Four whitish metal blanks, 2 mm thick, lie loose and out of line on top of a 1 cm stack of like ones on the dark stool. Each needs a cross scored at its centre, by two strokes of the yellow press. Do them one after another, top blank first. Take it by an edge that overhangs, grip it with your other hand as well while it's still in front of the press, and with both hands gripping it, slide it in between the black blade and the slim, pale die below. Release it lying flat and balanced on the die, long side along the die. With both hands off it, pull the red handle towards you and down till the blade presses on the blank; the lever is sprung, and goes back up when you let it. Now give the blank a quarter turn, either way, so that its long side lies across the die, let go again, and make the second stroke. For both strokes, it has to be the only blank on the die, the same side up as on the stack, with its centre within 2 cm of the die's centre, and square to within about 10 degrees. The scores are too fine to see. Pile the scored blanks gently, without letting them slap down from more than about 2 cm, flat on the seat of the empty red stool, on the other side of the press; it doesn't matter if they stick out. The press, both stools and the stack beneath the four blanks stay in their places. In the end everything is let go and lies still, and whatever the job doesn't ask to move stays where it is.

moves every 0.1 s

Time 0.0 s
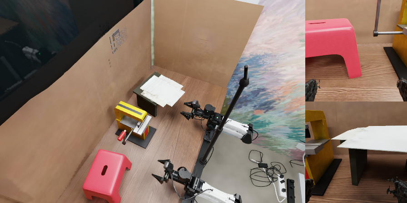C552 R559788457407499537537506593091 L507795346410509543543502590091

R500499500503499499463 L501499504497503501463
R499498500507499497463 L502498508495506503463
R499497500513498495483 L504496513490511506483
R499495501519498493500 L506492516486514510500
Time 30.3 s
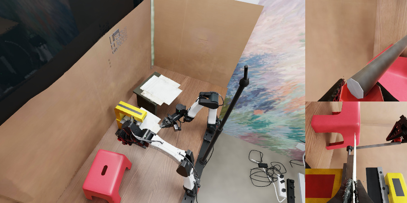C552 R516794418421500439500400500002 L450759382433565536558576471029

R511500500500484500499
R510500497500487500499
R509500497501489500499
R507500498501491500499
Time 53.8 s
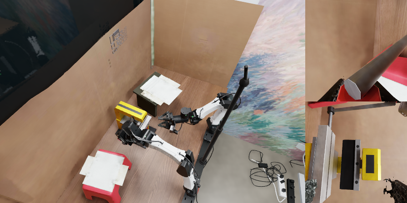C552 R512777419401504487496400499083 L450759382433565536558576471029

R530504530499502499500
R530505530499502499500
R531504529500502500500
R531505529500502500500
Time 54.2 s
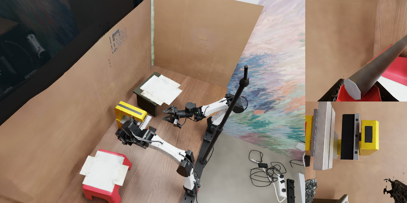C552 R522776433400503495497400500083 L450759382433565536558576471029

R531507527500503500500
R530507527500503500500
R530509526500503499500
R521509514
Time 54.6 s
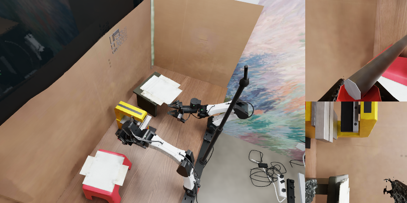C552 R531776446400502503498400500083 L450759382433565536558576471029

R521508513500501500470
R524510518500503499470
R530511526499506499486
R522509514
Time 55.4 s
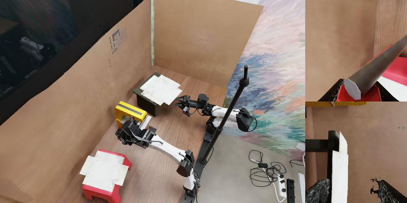C552 R546775464402499521501400499054 L450759382433565536558576471029

R518512509499502499500
R518512509499502499500
R519513511498504499500
R515512508498502499500
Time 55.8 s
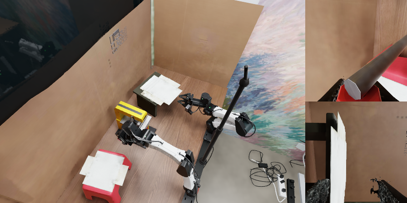C552 R552775469404498528502400497054 L450759382433565536558576471029

R512512505498501499500
R508512500
R506512499498500499500
R506511500
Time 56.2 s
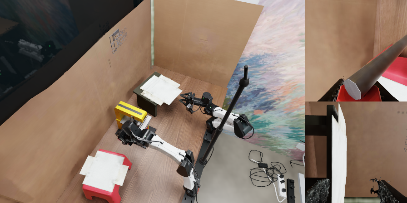C552 R555775471404498529502400497054 L450759382433565536558576471029

R507511502498501499500
R507511502498502499500
R507511501
R508511502498502499500
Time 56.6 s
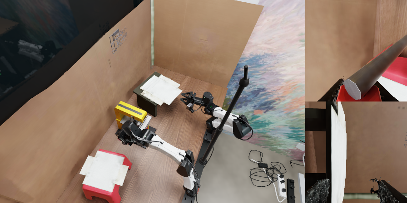C552 R557775474406498533502400497054 L450759382433565536558576471029

R506512500
R503512497
R502512496
R502511496
R502511496
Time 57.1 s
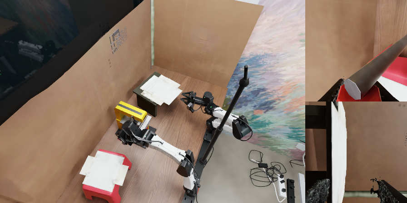C552 R558775475406498534501400497054 L450759382433565536558576471029

R501511496
R501509497
R500505498
R500502498
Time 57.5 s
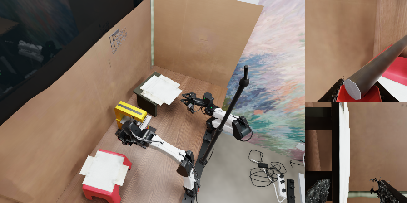C552 R558778474406499533500400499054 L450759382433565536558576471029

hold
hold
hold
hold
R496504503
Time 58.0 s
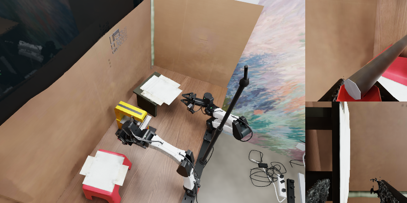C552 R558778474406499533501400498054 L450759382433565536558576471029

R493507505500502501500
R485513508
R479516511
R476515514498503499500
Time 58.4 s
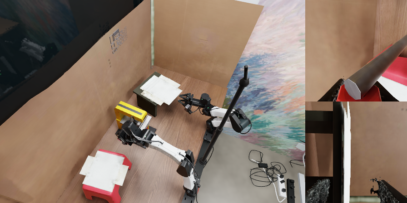C552 R552781474405498531502400498054 L450759382433565536558576471029

R476513515498504499500
R480504513499504500480
R482496512500503501480
R488485511503503503460
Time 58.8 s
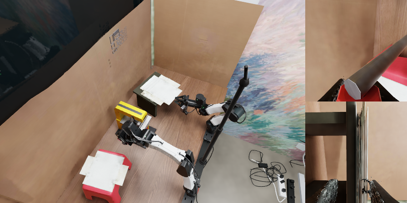C552 R546786476405501531499400501025 L450759382433565536558576471029

R492488509502503502465
R497488506501503501485
R500488505500503499500
R501477505501503500500
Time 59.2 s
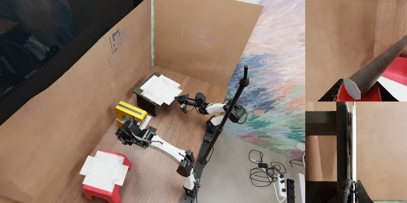C552 R545783477405501531500400501002 L450759382433565536558576471029

R500471505502503501500
R499473505503503502499
R499477506504503503499
R498478506505502504499
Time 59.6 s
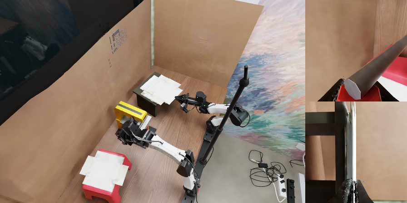C552 R546781477405504531497400503002 L450759382433565536558576471029

R498479506505502504499
R498479506505502504499
R498479506505502504499
R498479506505502504499
R498480505505502504499
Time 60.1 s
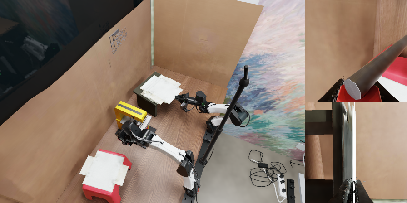C552 R546780478405503532498400502002 L450759382433565536558576471029

R498484504504501503499
R499489501503501502499
R499493500
R500496499
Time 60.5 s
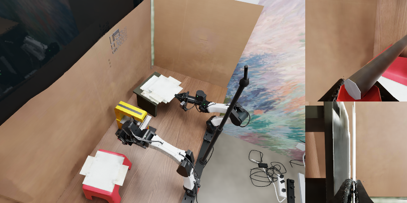C552 R546778479406501534500400501002 L450759382433565536558576471029

R500496498
R500496498
R500496498
R500497499
R500498499
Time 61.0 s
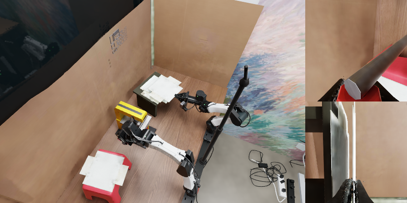C552 R545777478406500534500400500002 L450759382433565536558576471029

hold
hold
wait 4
R503499494500501500499 L500500500500500500535
R506497487500503500499 L500500500500500500535
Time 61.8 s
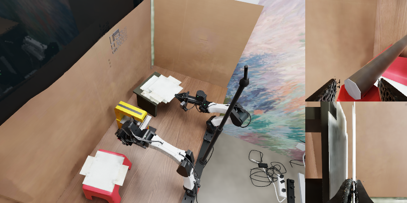C552 R546775477406499534501400499002 L450759382433565536558576471055

R510497475499504500499 L506495497500500500516
R513500468499505500499 L513490494
R512507475498506499499 L515488493
R513513477497507497499 L521483491501502502500
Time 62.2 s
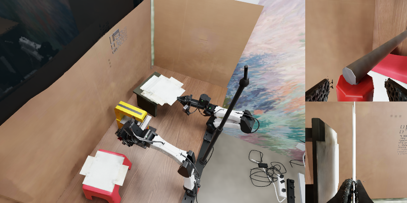C552 R548769464406495533505400496002 L453758380433565536558576471063

R513519478496508495499 L525482490502503502500
R513517478496507496499 L526485491502504502500
R514512478498507498499 L526487494504508505500
R514514478498508497499 L526492496507512508500
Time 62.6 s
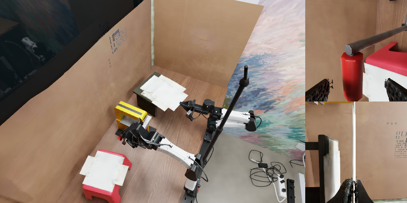C552 R552767450405494531505400498002 L460752377430560540553580472063

R510515489498508496499 L520496499505511506500
R509516492498509495499 L523500500506514507500
R511515489499509495499 L524503502508517510500
R511513479499506496499 L531512499510520511500
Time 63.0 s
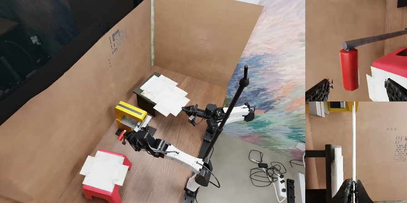C552 R554769440404496529504400499002 L465752374428546552539589475063

R511510478499506497499 L536516500510523511500
R510512480499508496499 L538523501510523509500
R509513479500508496499 L539528502509523508500
R506513485500508497499 L533525504507520505500
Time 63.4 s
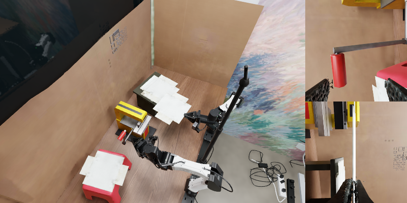C552 R557769428403496523504400501002 L473757372432531567524595480063

R503515483501506497499 L532524504506518504500
R500518478502504497499 L532522503506517505500
R497524468504500495499 L534525500507517504500
R497526475506499494499 L527519502505514502500
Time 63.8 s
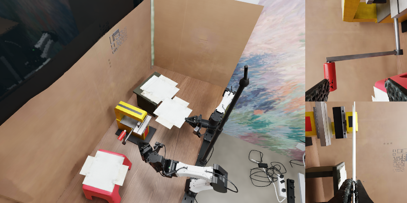C552 R557769417403496522505400504002 L483765370441520578513598485063

R495529477506499495499 L530522502505515501491
R493528477503499497499 L534523500506516503491
R491535471506497495499 L539529498506517503495
R489543470509495494499 L542530499506517501500
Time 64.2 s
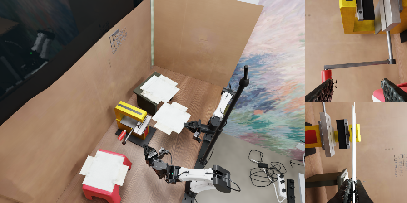C552 R554771408402495520506400507002 L491772368449510585504599490055

R488544473508495495499 L543530499506518499500
R487545475509495495499 L543529499506517499500
R491540483511496494499 L532521501504514497500
R492538487511496494499 L530519501503513495500
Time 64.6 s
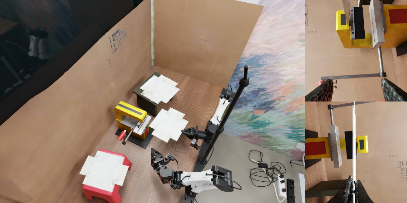C552 R550778400402495518506400507002 L502780367459505591500600495055

R492534490509496495499 L528515500503512497500
R491536489510496494499 L528516500503511497500
R492534491510496494499 L525516500502510496500
R494530493509496495499 L522514500502509496500
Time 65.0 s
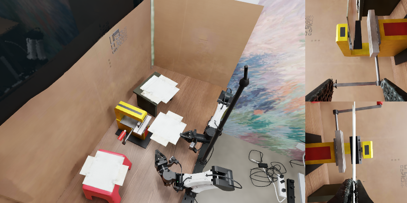C552 R548782396401496516505400506002 L509783366467502594498600497055

R496525495508496495499 L517510500502507497500
R496524497508497495499 L514509501502506496500
R496523497507497496499 L512509500501505496500
R495524497507498496499 L512510500501505495500
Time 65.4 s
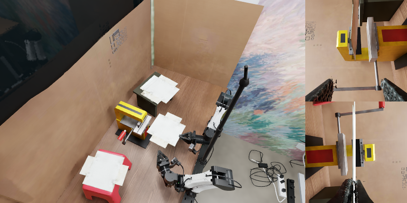C552 R546785395401496515505400506002 L512785366470500595498600499055

R495524497508497495499 L512509500501505496500
R495523497508497495499 L512508500501505496500
R496519497506497496499 L510508500501504496500
R497518498506498496499 L508506500501503496500
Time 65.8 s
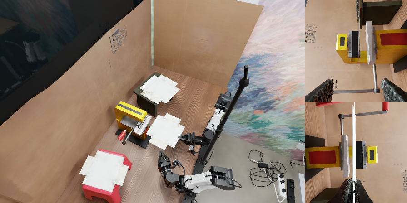C552 R545787393401497514504400504002 L515786366472500596498600500055

R498516499506498497499 L506505500501503496500
R498514500505498497499 L504504500500503496500
R498515501506498496499 L504505500500502496500
R498515501506499496499 L503504501500502496500
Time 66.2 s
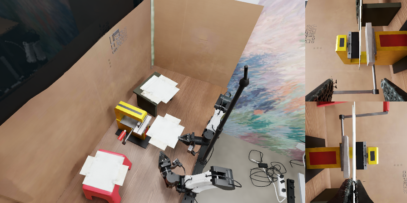C552 R545788393401497513504400503002 L515787365473500596498600500055

R499513501505499497499 L503503501500502497500
R500510501503499498499 L503504500500502497500
R501507502 L502503500
R502505503 L501503500
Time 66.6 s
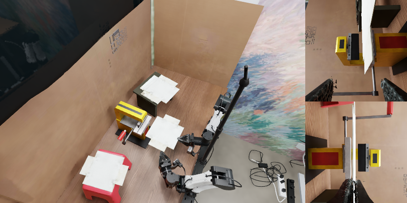C552 R544790393401498512502400500002 L516787365475500597499600500055

R502504503 L500502500
R501502503
R501501502
hold
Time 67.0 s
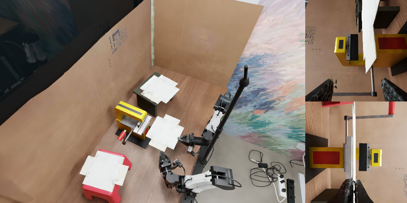C552 R545791393401499512501400499002 L516787365475500597501600500055

hold
hold
L496503504500498500500
L492506508
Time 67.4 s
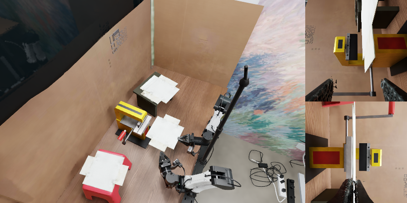C552 R545791393401499512501400499002 L515788366475500597501600500055

L487510519501497501500
L485512528501497501500
L485513532500496498500
L484508532500496498500
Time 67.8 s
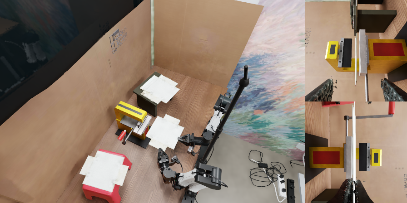C552 R545791393401499512501400499002 L514794375478501598504600499055

L485498527501496502480
L486491523502497504480
L489489515502497505460
L490489509502498504465
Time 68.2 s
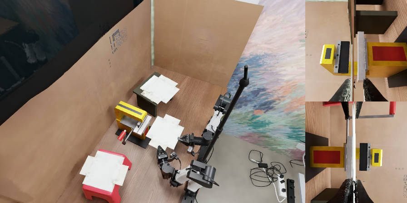C552 R545792394401499512501400498002 L513794381479501598503600500009

R499498499 L491491505501498503486
R499495499 L492494504500497502500
R491495500499498501499 L484494506500497502500
R483495501499497501499 L477493507501497503500
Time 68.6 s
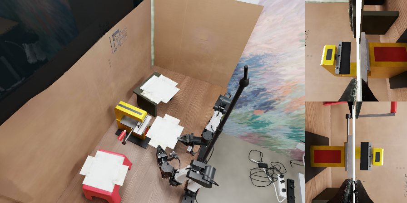C552 R544792394401499512501400499002 L513794382479501598503600500003

R476495503500496501499 L470494510501496502498
R473495503500496501499 L468494512501497502498
R468494505500496501499 L463493514501496502498
R464495506500496501499 L459493515501496502498
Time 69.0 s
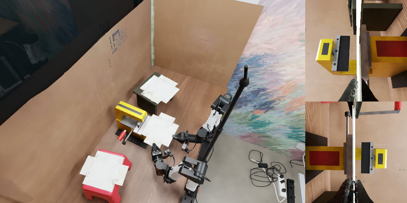C552 R535792399401500512500400499002 L503794386479501598503600499002

R461495508500495501499 L455493516501496503498
R459495508500495501499 L454493517501496503498
R466495505500495501499 L461493514501496503498
R466495505500496501499 L461492513501496503498
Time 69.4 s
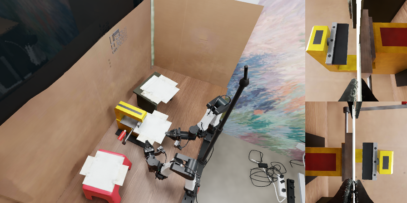C552 R523792405401500511500400499002 L491794391478501598503600499002

R463494506500496501499 L458492514501496503498
R466495505500496501499 L461492513501496503498
R466496505500496501499 L461493513501496503498
R464496506500497501499 L459494514501496503498
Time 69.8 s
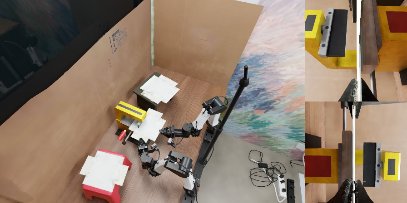C552 R512792409401500511500400499002 L481794396478501598503600499002

R468500506 L463496512501496503498
R474503504500498501499 L469498509501496503498
R483506501 L478500506501496503498
R488507499499499501499 L483501504501496503498
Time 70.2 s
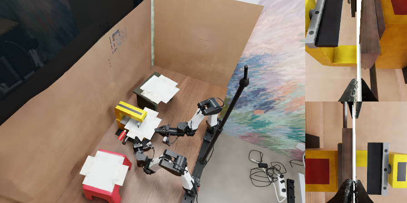C552 R506794412401500511500400500002 L474795399478501598503600499002

R492505498499499500540 L487500502501496502540
R494504497499499499540 L489499501501496502540
R496504498500499499540 L491498501501497502540
R498508498500499498524 L493495501501498502523
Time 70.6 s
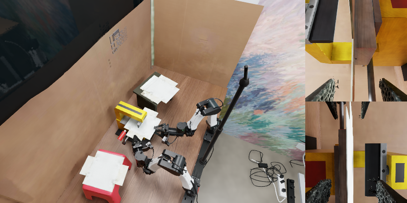C552 R505792412401497511503400500055 L472797399476501597503600499056

R508509499500500497500 L498495492501499502513
R518510500500501497493 L501495483
R530510498500504497490 L503492474499498501500
R538507493500506498495 L508489469497497499500
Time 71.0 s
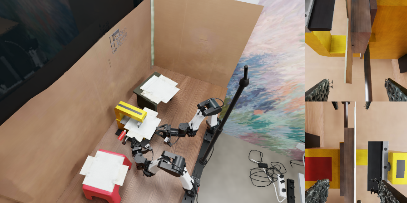C552 R508794412401499512501400500054 L471798395472502596504600499063

R532503482499509499500 L509475474496495501500
R524503476499513498500 L507464480494493504500
R516504484499513498500 L505470488495495506500
R510503484499514499500 L501470489495492507500
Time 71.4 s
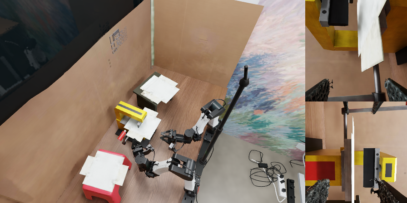C552 R516793401402498517502400500054 L473791388467510594510599493063

R508506479499516498500 L499474489493490503500
R508509473500514497500 L498470489493489504500
R508507477499513498500 L494457488492486506500
R507506482499512499500 L491450487490484505500
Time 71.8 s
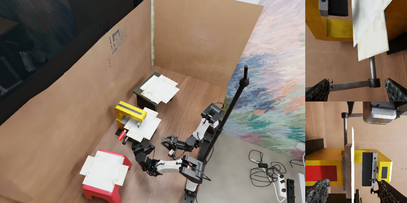C552 R518792390404498527502400500054 L473788384458524587521596483063

R506507490500509499500 L489442485489481505500
R504508497500507498500 L489436484488479506500
R503509503501505498500 L490439485488479505500
R502508501500503498500 L491441485488479504500
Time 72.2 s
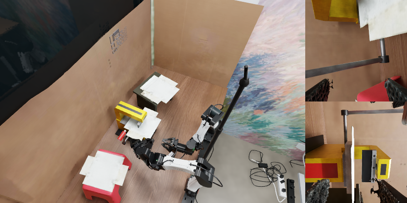C552 R518792389405498533502400500054 L471775379444540572531591474063

R502508500 L490445486489480502500
R502507499 L490446487490480500500
R501506498 L488448489492480499500
R501504498 L484455492492480497500
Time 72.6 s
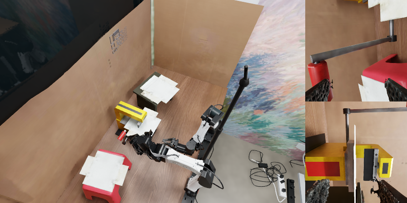C552 R519794389406500534501400500054 L469760375434553554542585468063

R500503499 L479468497493481493500
L475475500494482492500
L473482506497486495500
L473488510499490497500
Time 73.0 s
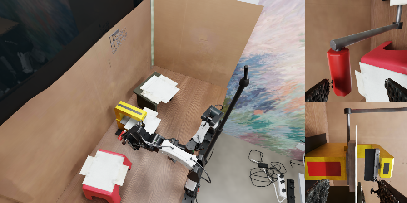C552 R519794388406500534500400501054 L461755375433564538556577469063

L478497511500494499500
L482502512501497500500
L487503511
L488499512
